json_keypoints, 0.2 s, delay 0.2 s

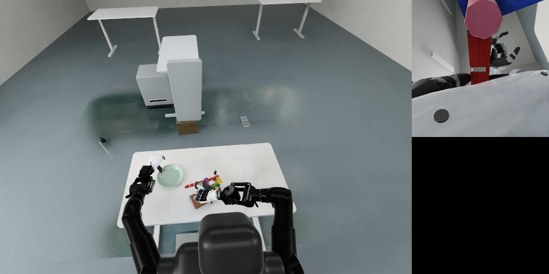R 429 91 255, 78 62 9, -14 30 -94, 18, tips -26 118 185, -32 163 205, -38 125 157, -59 130 148, -79 136 140. L 619 312 185, 21 -37 -91, 98 3 21, 70, tips 9 99 196, 8 200 199, 23 127 151, 45 133 146, 66 138 140. Camera -45 34 1238, 65 -2 -76, -5 -100 -2
{"right": {"points": [335.9, 16.5, 244.5, 431.6, 85.7, 273.0, 426.4, 97.2, 236.9], "thumb": [-26.3, 118.2, 184.6], "index": [-32.3, 163.0, 205.3], "middle": [-38.2, 124.8, 157.0], "ring": [-58.6, 130.3, 148.2], "little": [-78.9, 136.4, 140.3]}, "left": {"points": [593.8, 356.2, 294.3, 662.5, 313.4, 195.0, 574.7, 310.8, 176.0], "thumb": [8.7, 99.4, 196.1], "index": [7.9, 200.3, 199.2], "middle": [22.9, 127.2, 150.8], "ring": [44.6, 132.9, 145.6], "little": [65.9, 137.6, 140.2]}}

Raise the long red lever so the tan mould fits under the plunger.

{"right": {"points": [334.7, 16.9, 240.7, 428.7, 90.9, 254.9, 425.8, 95.5, 235.7], "thumb": [-26.3, 118.0, 184.8], "index": [-32.3, 163.1, 205.3]}, "left": {"points": [592.9, 355.0, 291.9, 663.7, 311.8, 193.1, 570.7, 309.3, 173.3], "thumb": [8.7, 99.6, 196.1], "index": [8.0, 200.1, 199.3]}}
